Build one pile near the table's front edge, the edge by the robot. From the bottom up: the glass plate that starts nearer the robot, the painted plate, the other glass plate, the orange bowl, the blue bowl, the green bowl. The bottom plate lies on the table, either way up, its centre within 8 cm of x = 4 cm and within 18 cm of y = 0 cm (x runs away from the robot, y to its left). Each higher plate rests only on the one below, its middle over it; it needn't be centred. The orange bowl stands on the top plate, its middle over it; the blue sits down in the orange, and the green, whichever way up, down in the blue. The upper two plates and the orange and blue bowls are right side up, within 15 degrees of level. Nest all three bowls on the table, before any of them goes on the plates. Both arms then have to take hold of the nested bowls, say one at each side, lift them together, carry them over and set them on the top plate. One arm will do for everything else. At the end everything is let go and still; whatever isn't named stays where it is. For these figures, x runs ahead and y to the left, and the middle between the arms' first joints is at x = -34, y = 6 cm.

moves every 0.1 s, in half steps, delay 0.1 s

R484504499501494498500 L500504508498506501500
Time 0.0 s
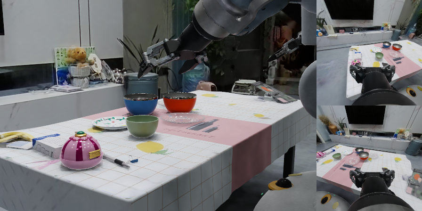C511 R590524567423557529536500593104e703485474 L496522439452557567581499558104e616487358

R466508496501488496500 L501510519495512503500
R431514494505474491489e520508618 L499518539492524506490e433488445
R404520493507464490489e514512667 L499526552490532507490e403488434
R386524492508456488483 L502536563484540506483
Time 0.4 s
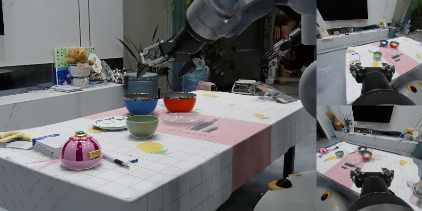C511 R579526566423560520523496597098e703487490 L496524444459558570588504548099e607486351

R378530491508452486488 L500538571483544508488
R373528494509452484484 L497536574483546510484
R374530495509454484489 L498538572483546510489
R374528497509452484484e379476686 L497536574483546510484
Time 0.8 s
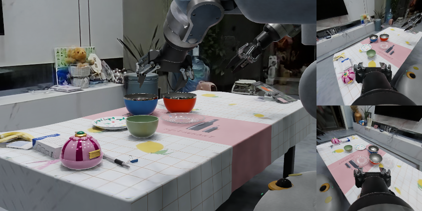C511 R554532563427568498488490599079e692489531 L496532459478566572598514517080e579486343

R373528499509452484488e357476661 L497538574483546510488
R374528505511454484483 L497538574484546512483e340482526
R372528502509454484489 L496538572482546511488e349488546
R368524501508454486484 L494538569480546511484
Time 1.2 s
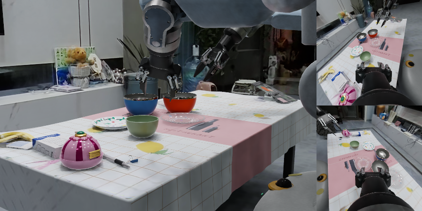C511 R529539561440577478452488587060e663487560 L497540474497574568596522481060e547484346

R368524503508454486489 L491534574483546510489
R380526505508460486485 L491530568485542508486
R391524508508464486490 L490526562487536509490
R425520507505474489491 L491518545491524508491
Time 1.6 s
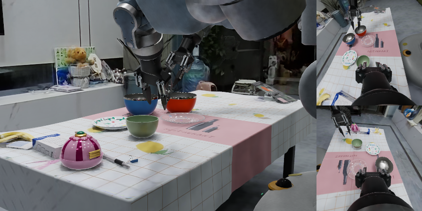C511 R503544559458584465425489565043e625484567 L497547487512582556582523448043e526487362

R450512508502486492495 L495512532494516505495
R482512511502494494500 L497508512498508501500
R494504505e488486505 L496502505
Re502490507
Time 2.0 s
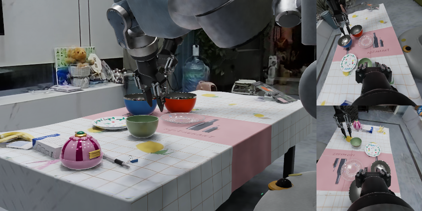C511 R494546560465586462418492556036e608480566 L496550493515584552576524439037e520489371

R501500504
hold
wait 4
R500518500
R498536499
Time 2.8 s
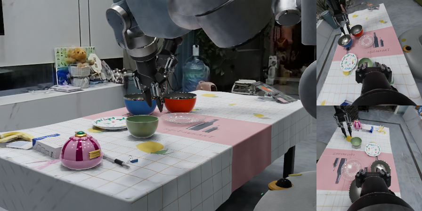C511 R494546560465586463418491556036e608479567 L496550493515584552576524440037e520489371

R499550498
R499554498
R501542498
R503530497
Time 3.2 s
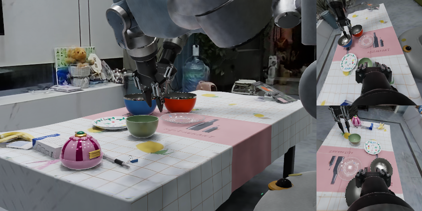C511 R493555561465586463418491556036e606481565 L496550493515584552576524440037e520489371

R501514496500500500464e499496502
R499506496500500500464e501494504
R501502502501500498476
R499498502500500500495
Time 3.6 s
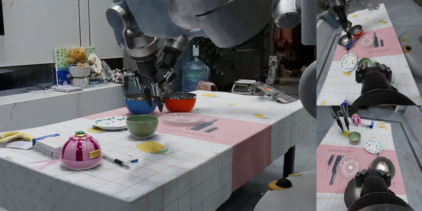C511 R494558561465586463418492556005e606481565 L496550493515584552576524440037e520489371

hold
R499500496
hold
R499488496
R499476498
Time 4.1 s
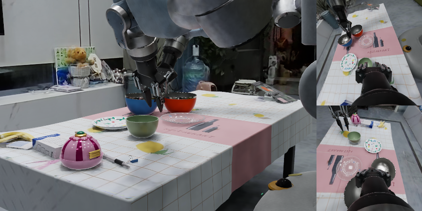C511 R494557561466586463418492557004e606480565 L496550493515584552576524440037e520489371

R500446500
R498422501
R494442500
R494478498
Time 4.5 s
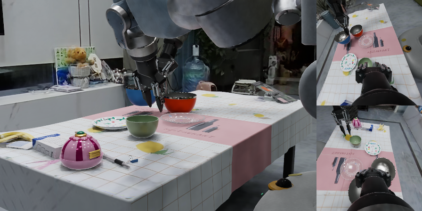C511 R494548561466586463418492557004e607478567 L496550493515584552576524440037e520489371

hold
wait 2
R501488498
R500474500500502500497
R506448502500504500497
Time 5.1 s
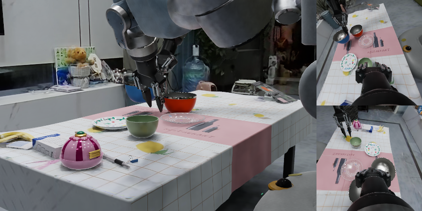C511 R494545560466586463418492557004e608477568 L496550493515584552576524440037e520489371

R514430502500506500497
R536438506501506502497e551472532
R557452504499506502497e573474534
R586484511502506499497
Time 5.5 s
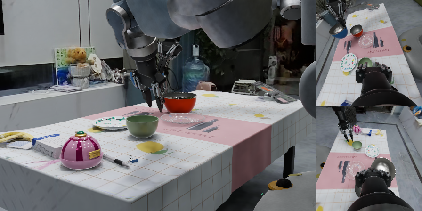C511 R500534561464586464421493561004e616473572 L496550493515584552576524440037e520489371

R597502503500504500497
R596522501500506500497
R587530502500506500497
R563540498
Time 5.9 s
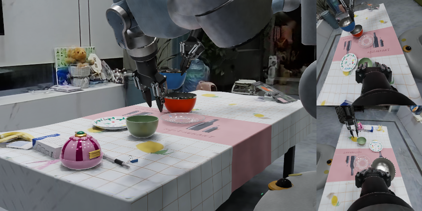C511 R519536564463586466424493565004e635472575 L496550493515584552576524440037e520489371

R541548502500502500497
R518550497
R506552500
R500542500
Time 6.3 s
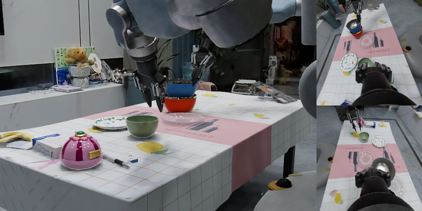C511 R527546564463586466425493566004e644474574 L496550493515584552576524440037e520489371

R500534500
R498518501
R498510499
R498506499500500500517
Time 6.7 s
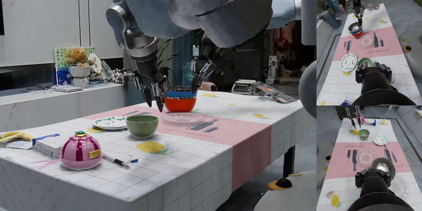C511 R527551564463586466425494566004e643476573 L496550493515584552576524440037e520489371

R498504499500500500517
R500502500500500500513
hold
hold
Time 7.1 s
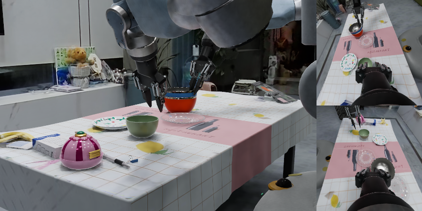C511 R527551564463586466425494566019e643476573 L496550493515584552576524440037e520489371

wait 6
R498490499 L498516499
R498478499 L497534497
R500456500501498502500 L499548498
R500438500503498503500 L501552498
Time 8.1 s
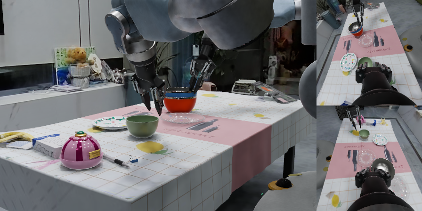C511 R527549563463586466425494566019e644476573 L495553493515584553576524440037e520490371

R505450489512498510500 L501540498
R509466478520494518500 L501530496
R526502462526490524500 L501516498498500499464
R526522453533486530500 L502508499498500499464
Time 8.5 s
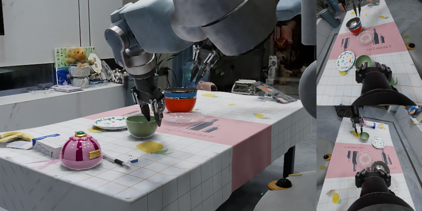C511 R527541562454586476426478563019e652472574 L495560493515584552576524440030e522492372

R536536442535486531505 L502502501500500500477
R535536437537486531505
R539538436535484529506 L500498500
R537538436535484531500
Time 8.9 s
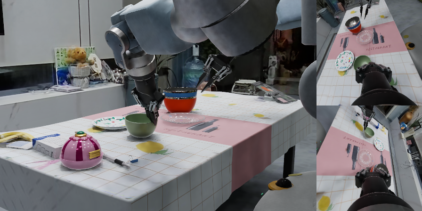C511 R532548555435576495431444545023e669470569 L495561493516584552576523439003e522492372

R536540442535488531500e551510467 L500486500
R539546438533488528500e542522464 L500476500
R535542445530490527500 L498458501
R534542454526490524500 L497446503
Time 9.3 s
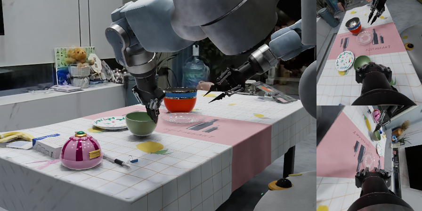C511 R537554545418557507445419519026e678472563 L496558492516584551576523439003e521492372

R525534470520494516500 L496450505
R520528481512496508500 L497460503
R508510494507498504500 L498478501
R504506501 L497488503
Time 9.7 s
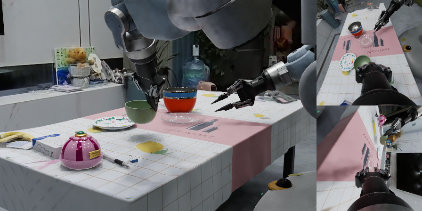C511 R542559539412546509454411505026e680475559 L495551493516584552576523439003e520490371

L499494502
L499494502
L499496502
L499496502
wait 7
L505494512
L510490524498504499498
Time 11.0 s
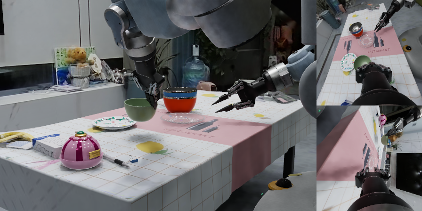C511 R542559539412546510455411505026e680476559 L495550493515584552576523440003e519490372

L521480550499508498498
L526472568499510498498
L532464584497512497498
L533462593496514499498
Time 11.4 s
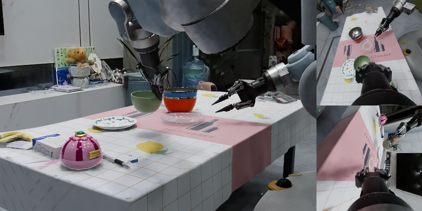C511 R542559539412546510455411505026e680476559 L500545504520585549573521435003e515492383

L532462599498514499498e451484598
L533466595497514497498e453474599
L531476594496514499498
L534484597497514497498
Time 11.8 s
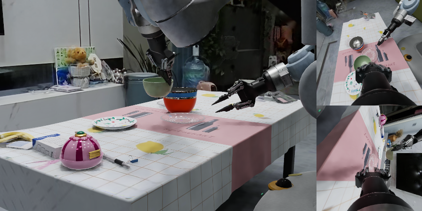C511 R542559539412546510455411505026e680476559 L507537524526585545566519427003e507490403

L534496597495512496498
L532502599494512498498e483464610
L536504598495514496498e485456608
L530506598494514498498
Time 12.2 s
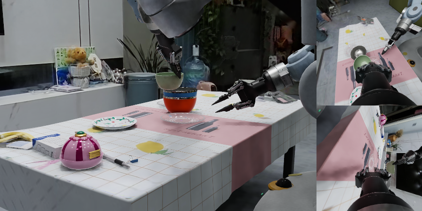C511 R542559539412546510455411505026e680476559 L516535545533585540559515420003e504486426

L527510593496510499498
L527514585496510499498
L516532559496508499498e508460571
L509544540e504466549
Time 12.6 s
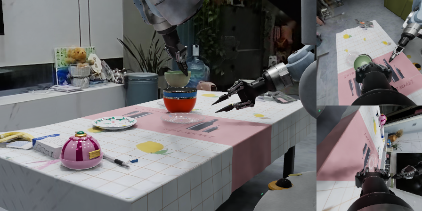C511 R542559539412546510455411505026e680476559 L524536563538585536551513415003e507480447

L492560514
L499558504
L499550496
L500542494e499494504
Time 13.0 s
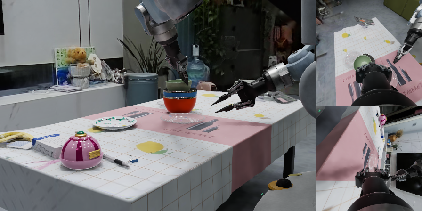C511 R542559539412546510455411505026e680476559 L524545567538586535551512415003e508477452

L501526498e494486505
L495518496
L494508498498500499514
L498506499498500499508
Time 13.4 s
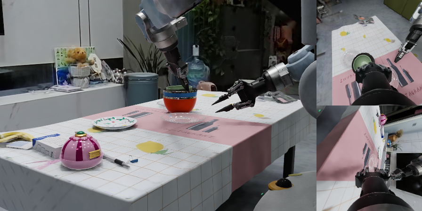C511 R542559539412546510455411505026e680476559 L524549567538586535551512415004e508477452

L498504499500500500505
L501504498
L501504498
L501504498
L501506498
L501506498
L501504498
L501504498
L501504498
L501506498
L501506498
L501504498
L501504496
L501504496
L501504498
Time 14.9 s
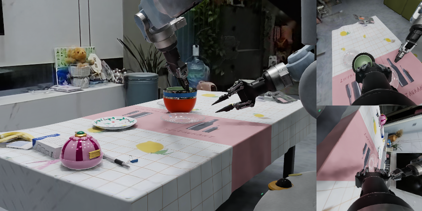C511 R542559539412546510455411505026e680476559 L524549567538586535551512415011e508476452

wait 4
R485522502 L501490498
R467544505 L500478500
R464538508 L497456497499500502500
R468522511 L491438495503500505500
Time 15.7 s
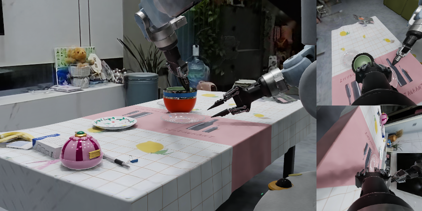C511 R538563539411545510455411505026e678480558 L524548567538586534551511415011e507476452

R464508508 L474448476509498513500e460478445
R462504508 L461470453513494520500e454490414
R477502506499500502474 L444504421516492530506
R494500505499500502474e503508490 L442524406521492535506
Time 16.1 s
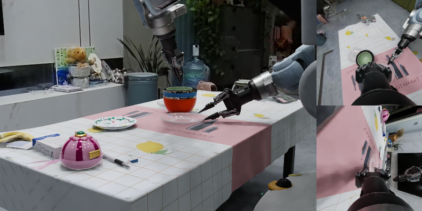C511 R530566540412546510455411505021e673486557 L515540560526587542553523418011e500473438

R501502502500500500484e507504492 L441540393521490535507
L447538397523492536505
R500496500 L445538396523492536506e527532350
R499496502 L445540395521490535505e540530355
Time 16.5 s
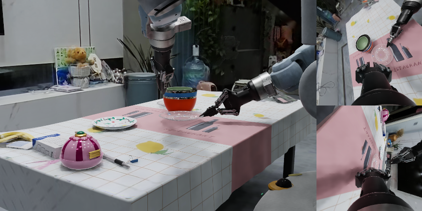C511 R530566540412546510455411505002e673486556 L499547540497582557549551429019e498478407

R499486502 L443540396521488535506
R499474502 L438538397521488535505
R499464502 L443538402520488533506
R498460501 L448542406516490530500e552508413
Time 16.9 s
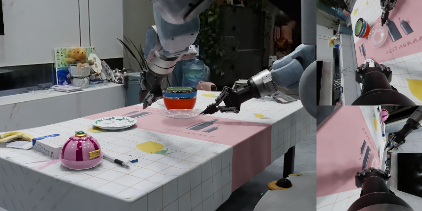C511 R530564540412546510454411505002e674485556 L483553519470566569537575444026e506481381

R498464501 L466534432511494520500e543512444
R497470503 L473526450507494510500
R499484504 L483508480504496507500
R499490504e506502493 L493506490
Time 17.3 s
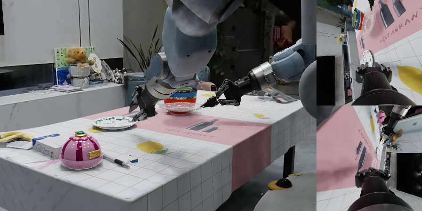C511 R530558540412546509454411505002e675483558 L477559507459555572528583453029e513482370

R499494504e506504493
R498496501
R498496501
hold
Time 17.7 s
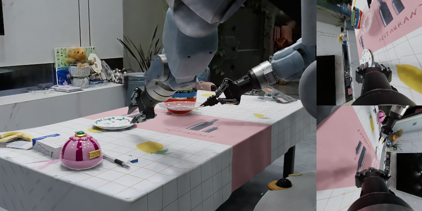C511 R530558540412546510454411505002e676483557 L477559507458555572528583452029e514482369

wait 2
R509500492
R518504482
R538514461499500496499
R553522447
R555528441497498495499
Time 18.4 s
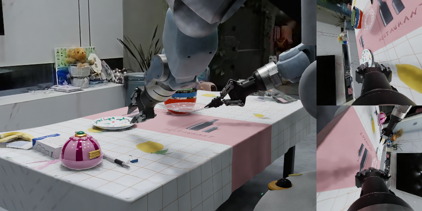C511 R535559536412546511454411505002e678483556 L476559507458555572528583452029e514482369

R551532448e530508469
R532528470e524514469
R518528482
R505518497
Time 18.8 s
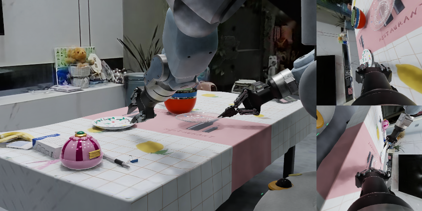C511 R543565527413548509452412506002e683484551 L476559507458555572528583452029e514482369

R502512499
R501506498501500498514
R501504496501500498510e505504491
R501502496500500500507e505504491
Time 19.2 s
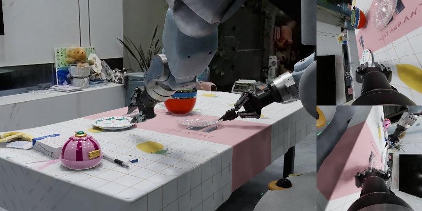C511 R544567527413549510452413505007e683485550 L476559507458555572528583452029e514482369

hold
hold
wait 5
R509500498 L487520517
R520498497 L475542534
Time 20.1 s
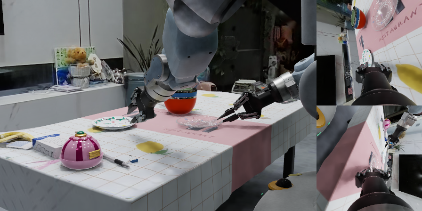C511 R544567527413548510452412505011e683485549 L476560507458555572528583453029e514482370

R536488498 L471536535
R544478498 L474522526
R535466516500502500500e532460503 L475510528
R522460533500504500500e529458506 L478506533
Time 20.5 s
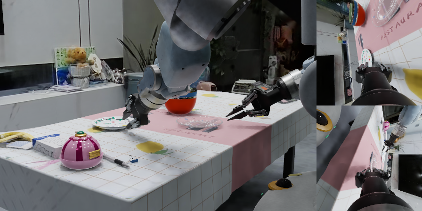C511 R550564526413548510452412505011e687480551 L472565513458555572528584453029e513487376

R500468573500508500500 L486502519500500500471e503514518
R484482599500510500500 L494502505500500500471e507510504
R473490628503512503508 L499504498498500499483
R471498635503512503508
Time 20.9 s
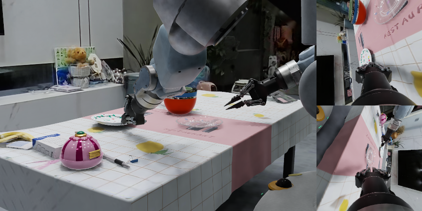C511 R550558542413548514453412509012e689474553 L470566517458555572528583452002e514489380

R471502642504512501509 L499496504
R471500644504514501505e485518500 L499494504
R471502644504514501506e482526497 L499482504
R470502639502514501500 L496472505
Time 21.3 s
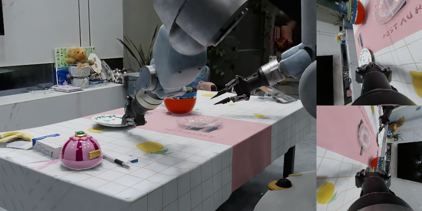C511 R544558569414546522455411512022e686476555 L470566517458556571528583452002e514489380

R474502632502514501506 L494460505
R475500622502512501500 L494456505
R484504589500508500500 L496460505
R490498564502506501500 L498468506e504500493
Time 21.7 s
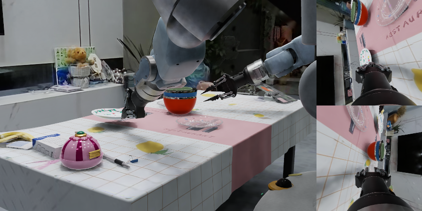C511 R538559593416546529457411515028e681480556 L470561517458556571528583451002e513487378

R495502530 L497480503e506504495
R497500510 L499492504
L503498503
L501496502
